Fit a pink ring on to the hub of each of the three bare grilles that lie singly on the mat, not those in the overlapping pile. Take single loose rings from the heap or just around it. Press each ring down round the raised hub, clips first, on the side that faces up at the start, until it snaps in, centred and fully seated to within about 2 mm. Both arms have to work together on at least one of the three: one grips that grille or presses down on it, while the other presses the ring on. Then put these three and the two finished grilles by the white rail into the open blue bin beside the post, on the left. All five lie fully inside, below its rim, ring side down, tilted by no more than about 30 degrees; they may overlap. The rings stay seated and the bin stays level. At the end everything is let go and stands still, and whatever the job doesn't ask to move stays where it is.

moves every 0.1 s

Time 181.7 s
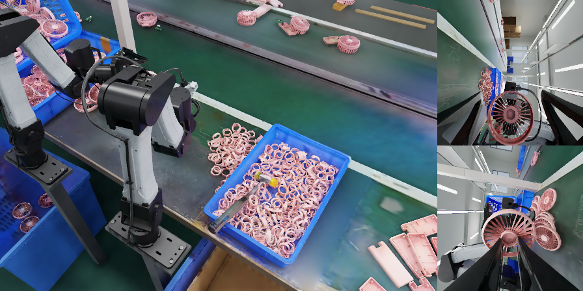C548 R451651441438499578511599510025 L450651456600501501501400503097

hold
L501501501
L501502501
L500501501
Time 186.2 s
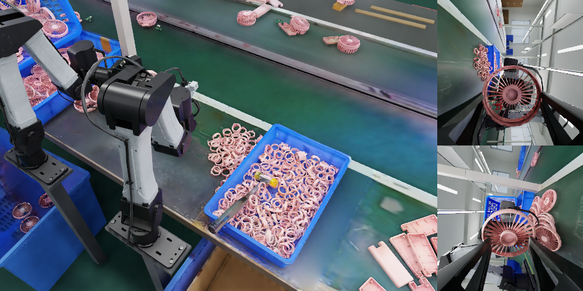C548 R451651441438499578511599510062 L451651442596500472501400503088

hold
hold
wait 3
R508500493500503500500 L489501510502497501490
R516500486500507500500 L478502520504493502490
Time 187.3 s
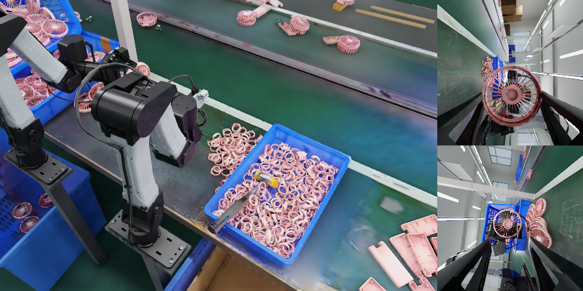C548 R461651434449499586513599508062 L443650452599504486503400494088

R528502472499513501500 L482509516513480510490
R517501480499508501500 L481515520512479513490
R506504489499503501500 L480519521511479516490
R497506495 L479519522511480518490
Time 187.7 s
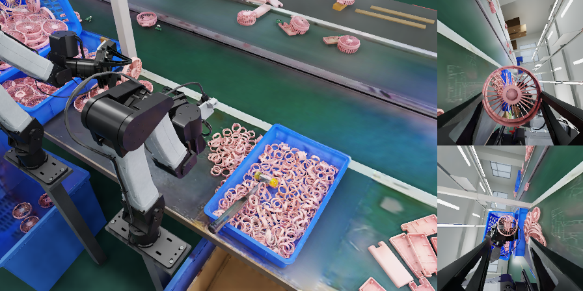C548 R468649430459498591514599509062 L437650457599513506514403481088

R495507496498499502500 L478518523512481520490
R496507496498499502500 L476516525512483522490
R495507496498499502500 L475513527513485523490
R495507496498499502500 L474512527513488525490
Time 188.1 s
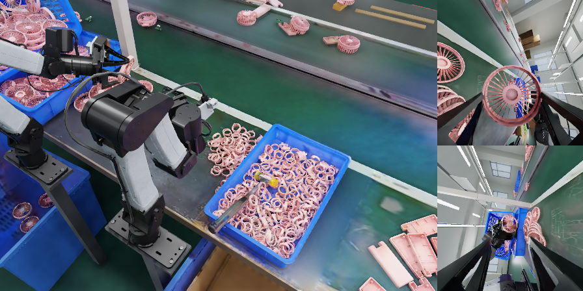C548 R468649429459498591514599508062 L431653465592529525535410474088

R495507496498499502500 L473512525512490527490
R496507496 L473513524510492528490
R496506497 L471512522510493529490
R496506497 L470513522509495530490
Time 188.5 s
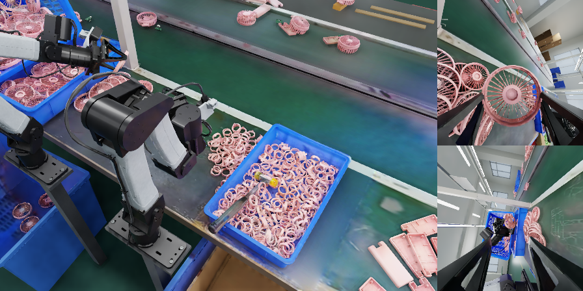C548 R468649429459498591514599508062 L424653473581546536557424469088

R496506497 L469515521508496531490
R496506497 L469516521506498531490
R496506497 L469516520505500532490
R496506497 L469514519503503532490
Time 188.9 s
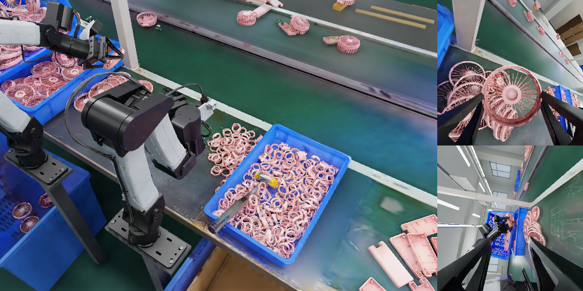C548 R467650429459499591514599508062 L417656482565563542576445465088

R497505498 L469513518502505531490
R498502499 L468513518500507531490
L467513517499508531490
L465513520498509531490
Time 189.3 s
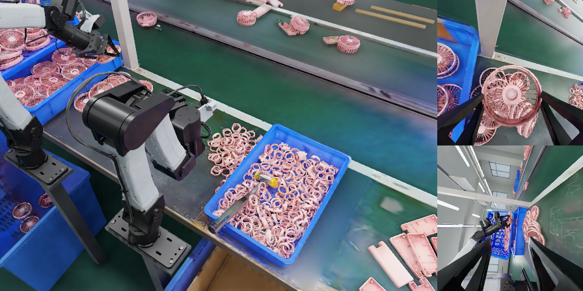C548 R467651429459499591514599507062 L411657490551576541585464461088

L462512522498510531490
L470510512498508524490
L471509513497507521490
L471508515497506519490
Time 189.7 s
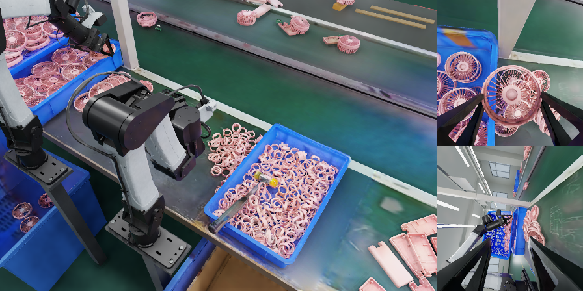C548 R467651429459499591513599507062 L402659499534586538588486454088

L468506525497506518490
L466507529497505515490
L468507528497504512490
L470506528497504509490
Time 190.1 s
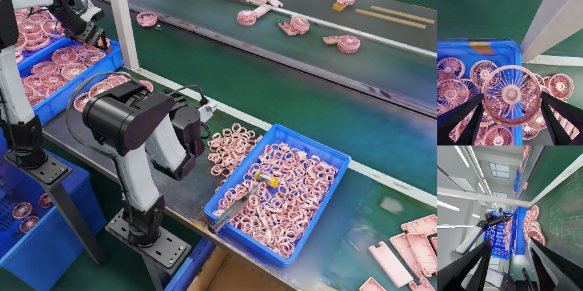C548 R467651429459499591513599507062 L393661512525589538588496452088

L478505516497504507490
L480507517496503505490
L480510518496503504490
L478512525496502503490
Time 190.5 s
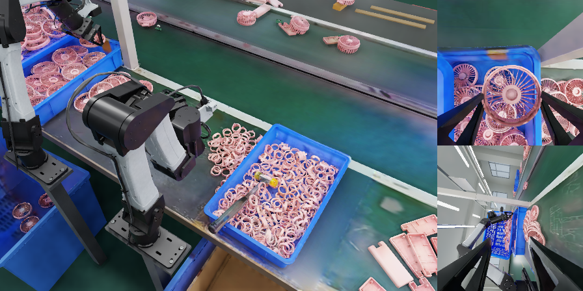C548 R467651429459499591513599507062 L387662522522590538587499451088

L481525518496502502490
L488532508496502501490
L495533501496503501490
L500523499497503500490
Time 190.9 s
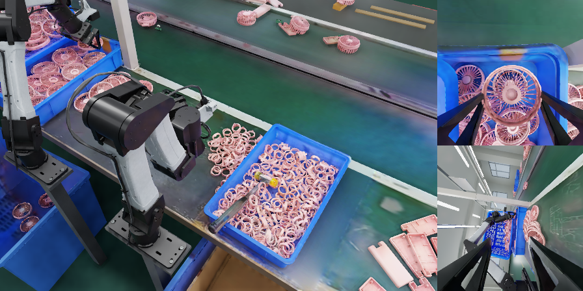C548 R467651429459499591513599507062 L382670527521591536587500451088

L501522497498503500490
L501522494498502500490
L500523493497502500490
L500521494497502500490
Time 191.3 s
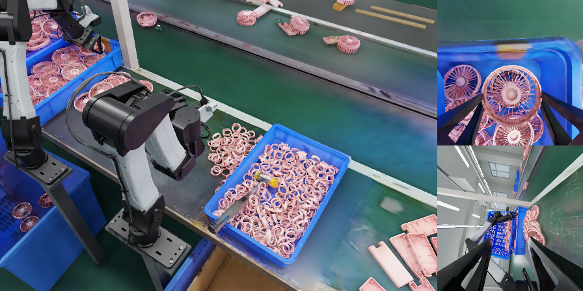C548 R467651428459499591513599507062 L382675527521591536587500450088

L500518495
L500515494497502499490
L500516492497501499490
L500516492497501499490
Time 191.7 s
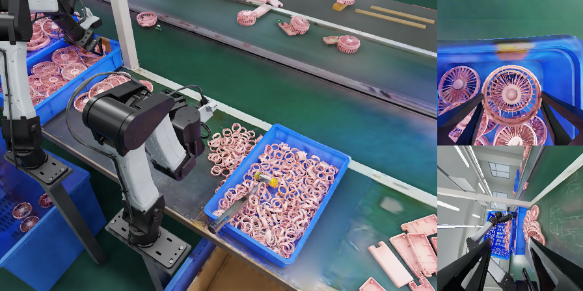C548 R467651428459499591513599507062 L382677528521590537587500450088

L500518492496501500490
L500517493496501500490
L500514493497501500490
L500512492497501500490
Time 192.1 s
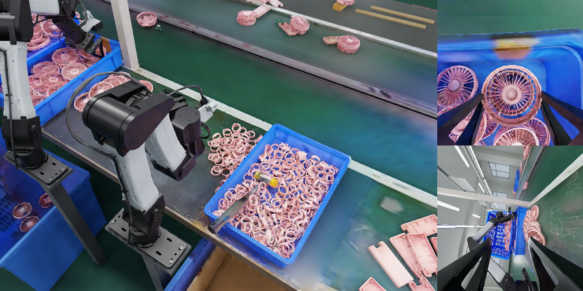C548 R467651428459499591513599507062 L382679528521590537587500450088

L500510491496501500490
L500508492496501500490
L500507492496501500490
L500507492496501500490
L500507492496501500490
L500507492496501500490
L500507492496501500490
L500507492497501500490
L500507493497501500490
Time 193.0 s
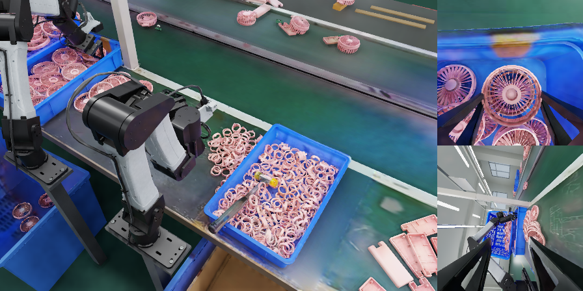C548 R467651428459499591513599507062 L382681527521591536587500450088

L501505494
L500504495
L500503495
L500503495
L500503496
L500503495
L500503495
L501503496
L501503496
L500503496
L500503496
L500503496
L500503496
L500503496
L500503496
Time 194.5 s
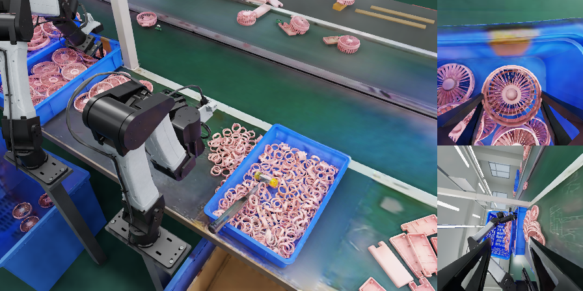C548 R467651428459499591513599507062 L382681526521591535586499449088

L500503497
L500502497
L500502498
L500502498
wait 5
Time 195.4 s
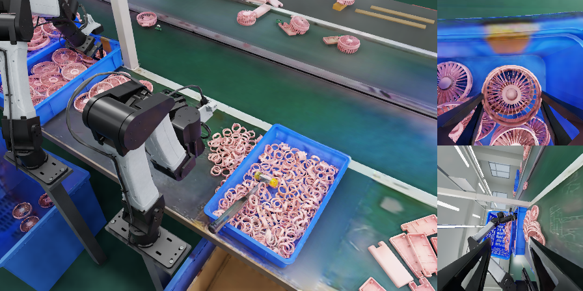C548 R467651428459499591513599507062 L382682526521592534586499449088

hold
hold
hold
L500499501500500500514
L500499501500500500511
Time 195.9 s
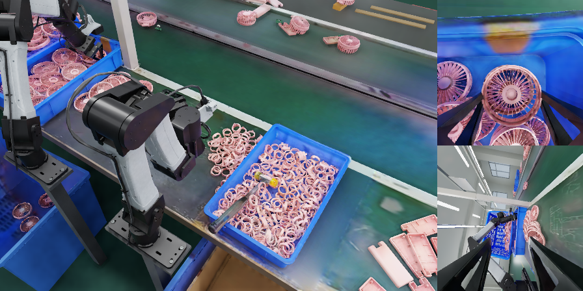C548 R467651428459499591513599507062 L382682525521592534586499449089

L500499501500500500508
hold
hold
hold
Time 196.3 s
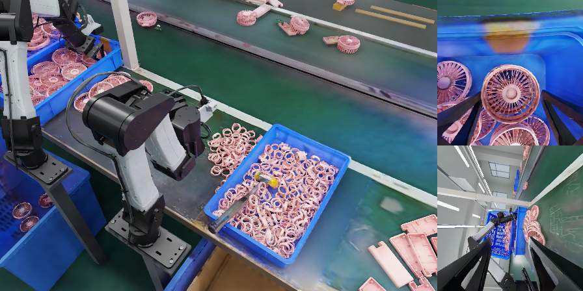C548 R467651428459499591513599507062 L382682525522592534586498449097

hold
hold
L500478502
L500458502
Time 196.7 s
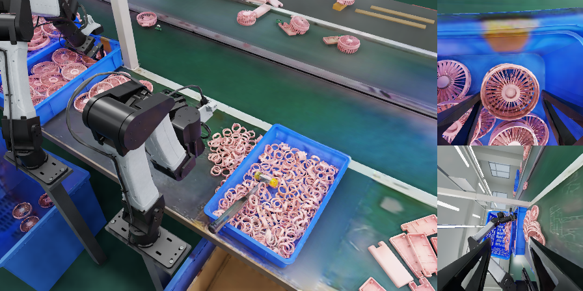C548 R467651428459499591513599507062 L382681525522592533586498449097

L499441498
L497433490
L495445479
L494456476
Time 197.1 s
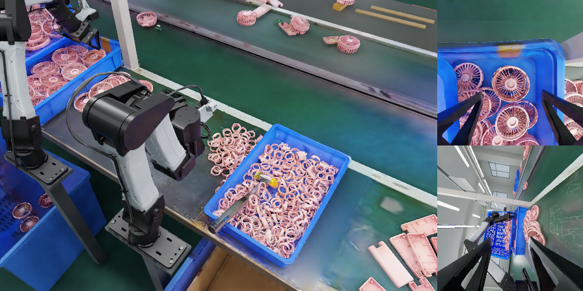C548 R467651428459499591513599507062 L381667524521592533586498449097

L494467477
L496478480
L497485482
L498487485
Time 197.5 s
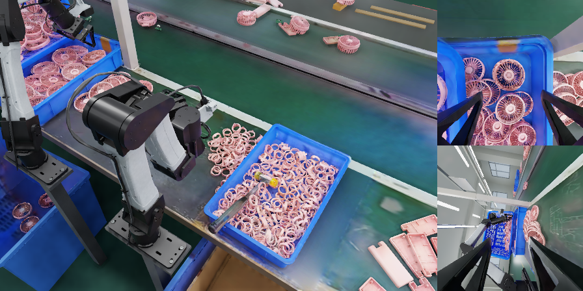C548 R467651428459499591513599507062 L380662520521592533586498450097

L498485487
L498483487
L497481487503500500500
L498482489503500500500
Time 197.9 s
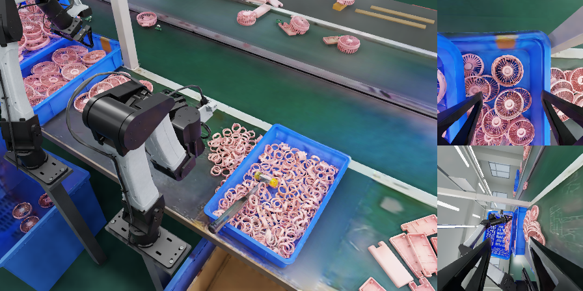C548 R467651428459499591513599507062 L379661517521592532586497449097

L499484492503500500500
L500487494
L500489495
L500489495
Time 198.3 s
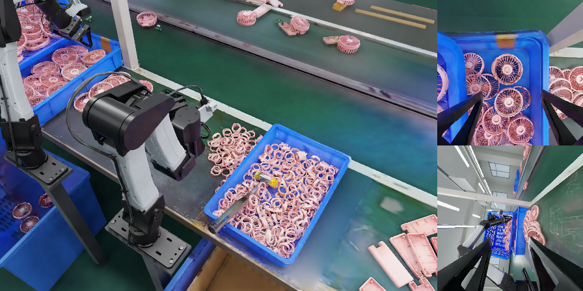C548 R467651428459499591513599507062 L379660516521592532586498449097

L500489496
L500491497
L500492497
L500492498
L500492498
L500492498
L500492498
L500492498
L500492498
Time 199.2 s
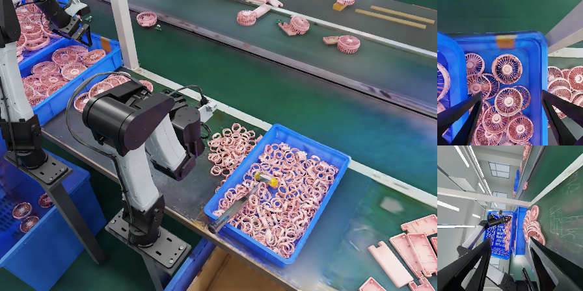C548 R467651428459499591513599507062 L379659516521592533586498449097

L500493498
L500495498
hold
hold
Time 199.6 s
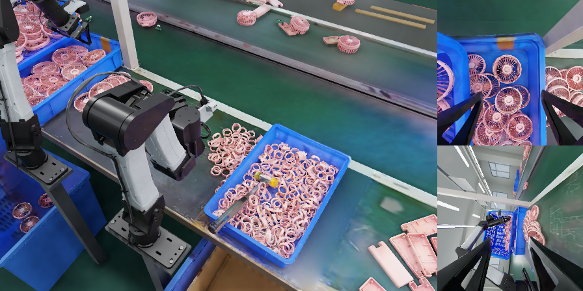C548 R467651428459499591513599507062 L379657515521592534586499449097

hold
hold
hold
hold
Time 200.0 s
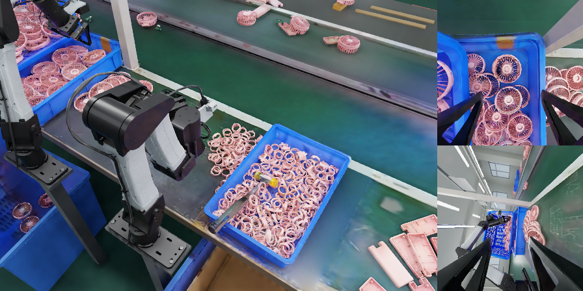C548 R467651428459499591513599507062 L379658515521592534586499449097

hold
hold
hold
hold
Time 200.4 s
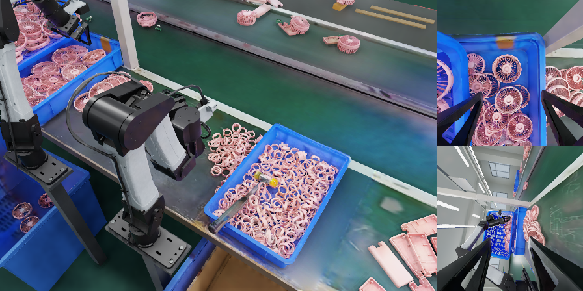C548 R467651428459499591513599507062 L379658515521592534586499449097

hold
hold
hold
hold
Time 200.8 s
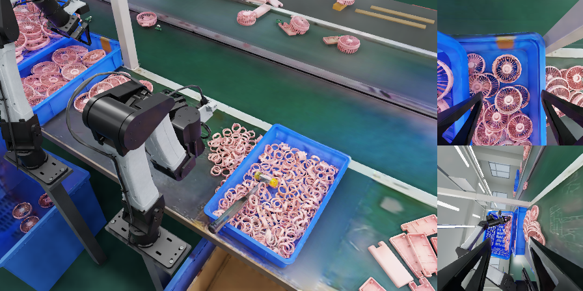C548 R467651428459499591513599507062 L379658515521592534586499449097

done
